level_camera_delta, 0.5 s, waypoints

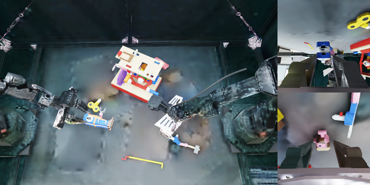R 121 946 342, -23 97 13, -51 -1 -86, 45. L -188 868 337, 82 54 -21, 24 1 97, 30. Camera 961, 1 89 45, 100 -1 0

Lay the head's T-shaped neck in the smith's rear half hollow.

R500500500500500500455 L500500500500500500470
